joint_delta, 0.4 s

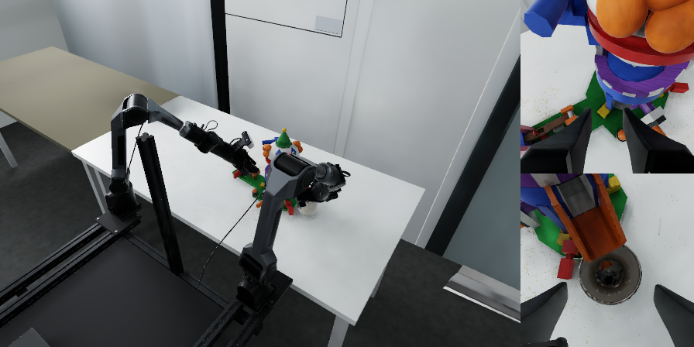R joints -8 109 -64 39 45 -90, 389 -255 79, 26 38 -88, 82 -58 -1, 94. L joints -41 103 -59 -77 -4 77, 372 -5 127, 59 -43 -68, -60 -80 -1, 34. Camera -458 -636 948, 63 45 -63, 59 -81 1

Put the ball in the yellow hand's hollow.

R500500500500500500501 L443530511502428418500
